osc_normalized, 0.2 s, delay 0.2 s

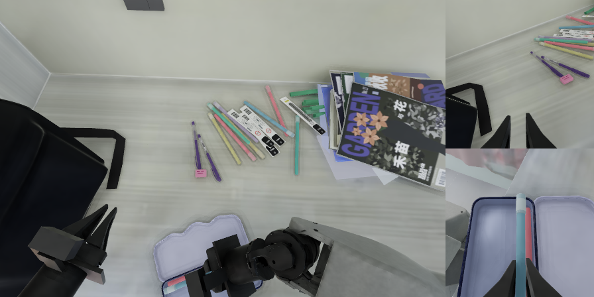R 252 76 41, -28 67 -69, 92 39 0, 9. L 349 241 159, 90 -20 -39, -29 -93 -21, 14. Camera 304 37 550, 41 3 -91, 6 -100 -1

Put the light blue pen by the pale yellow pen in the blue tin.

[0.009, -0.009, -0.005, -0.005, 0.001, -0.002, 0.46, 0.000, 0.000, 0.000, 0.000, 0.000, 0.000, 0.70]
